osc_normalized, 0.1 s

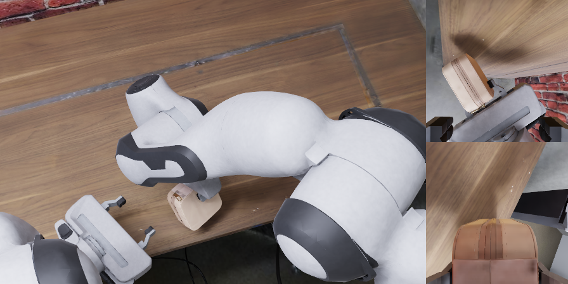R 384 3 116, -52 -16 -84, -72 -44 53, 48. L 353 137 142, 47 -87 -17, 88 48 0, 78. Camera 56 56 1127, 38 -11 -92, -29 -96 0

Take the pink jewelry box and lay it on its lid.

[0.003, -0.004, -0.023, -0.048, 0.056, 0.008, -0.11, 0.001, 0.002, 0.001, 0.000, 0.000, 0.000, -1.00]
